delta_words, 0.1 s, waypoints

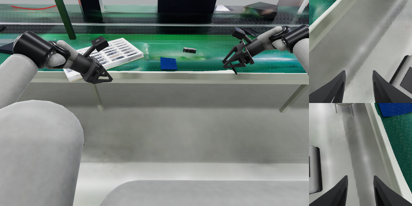R 305 345 574, -69 71 15, 22 1 98, 35. L -175 341 471, 55 74 39, 58 0 -82, 37. Base. Camera 457, 0 72 70, 100 -1 0

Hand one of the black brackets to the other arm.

R left 1 down 1 near 1 tipaway 0 open 1 L right 0 tipaway 0 B505501500
